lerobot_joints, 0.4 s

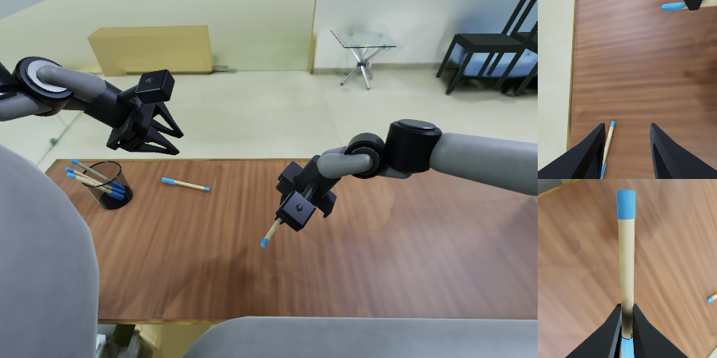R joints -48 52 -63 -127 -16 -7 -60, 363 40 132, -11 52 -85, 48 78 41, 8. L joints -65 90 -65 -112 33 -10 -57, 444 234 244, 20 -62 -76, -97 1 -26, 35. Torso joints 559. Base. Camera 66 61 538, 70 1 -72, 1 -100 0
{"right_j1.pos": -47.6, "right_j2.pos": 52.1, "right_j3.pos": -62.8, "right_j4.pos": -127.0, "right_j5.pos": -15.6, "right_j6.pos": -6.7, "right_j7.pos": -59.9, "right_grip.pos": 9, "left_j1.pos": -65.3, "left_j2.pos": 89.8, "left_j3.pos": -64.9, "left_j4.pos": -111.8, "left_j5.pos": 32.9, "left_j6.pos": -10.5, "left_j7.pos": -56.7, "left_grip.pos": 39, "t1.pos": 559.3, "forward.pos": 0.0, "left.pos": 0.0, "turn_left.pos": 0.0}

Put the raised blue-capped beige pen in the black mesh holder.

{"right_j1.pos": -45.5, "right_j2.pos": 59.1, "right_j3.pos": -59.7, "right_j4.pos": -131.6, "right_j5.pos": -1.2, "right_j6.pos": 11.9, "right_j7.pos": -49.7, "right_grip.pos": 0, "left_j1.pos": -67.2, "left_j2.pos": 88.8, "left_j3.pos": -68.4, "left_j4.pos": -121.7, "left_j5.pos": 36.6, "left_j6.pos": -6.1, "left_j7.pos": -49.1, "left_grip.pos": 39, "t1.pos": 559.3, "forward.pos": 0.0, "left.pos": 0.0, "turn_left.pos": 0.0}
